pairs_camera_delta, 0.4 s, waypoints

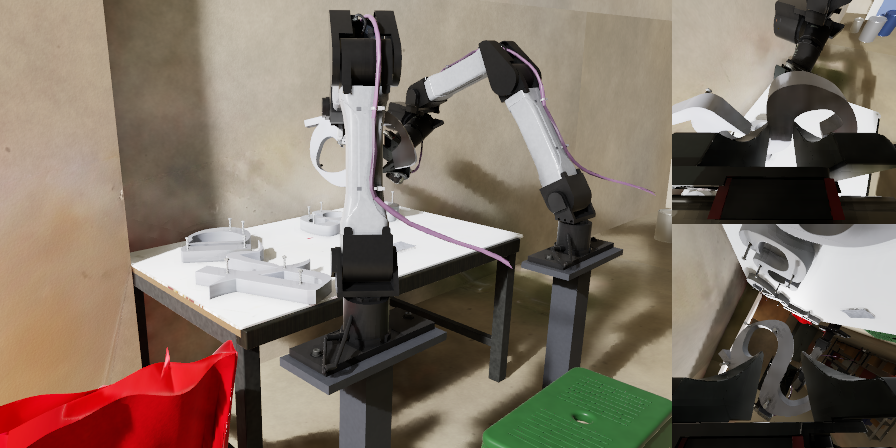R 86 -140 1382, -68 66 -31, 73 58 -36, 59. L 62 -176 1301, 29 -2 96, 94 17 -29, 34. Camera 378, 0 -96 -26

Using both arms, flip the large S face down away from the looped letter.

R: position x=+0 y=-1 z=+1 rotation rx=+0.3 ry=-0.1 rz=+0.1 grip=-1 | L: position x=+4 y=-9 z=-5 rotation rx=+0.7 ry=+0.9 rz=+0.5 grip=-16
